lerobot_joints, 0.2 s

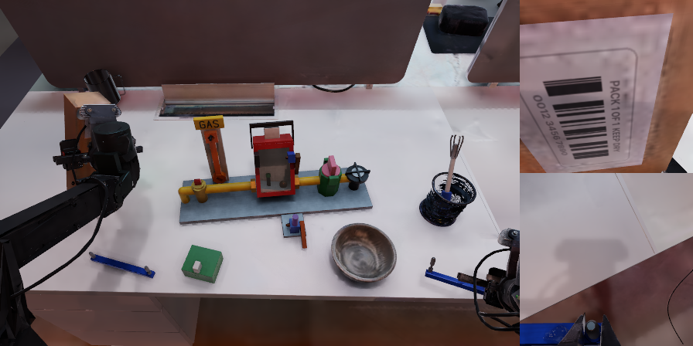R joints -16 56 41 -41 12 2, 237 -401 99, 42 -34 -84, -40 -90 17, 8. L joints -2 100 67 15 -49 12, 488 421 199, 64 73 -24, 60 -67 -44, 64. Camera 0 1 707, 63 7 -77, 6 -100 -4
{"right_j1.pos": -16.2, "right_j2.pos": 56.1, "right_j3.pos": 40.6, "right_j4.pos": -41.5, "right_j5.pos": 12.3, "right_j6.pos": 2.3, "right_grip.pos": 9, "left_j1.pos": -2.2, "left_j2.pos": 100.5, "left_j3.pos": 66.6, "left_j4.pos": 14.5, "left_j5.pos": -48.5, "left_j6.pos": 11.6, "left_grip.pos": 73}

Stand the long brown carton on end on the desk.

{"right_j1.pos": -20.5, "right_j2.pos": 77.1, "right_j3.pos": 58.1, "right_j4.pos": -57.4, "right_j5.pos": 8.8, "right_j6.pos": -4.2, "right_grip.pos": 0, "left_j1.pos": 4.6, "left_j2.pos": 106.6, "left_j3.pos": 79.1, "left_j4.pos": 7.6, "left_j5.pos": -46.9, "left_j6.pos": -8.8, "left_grip.pos": 59}
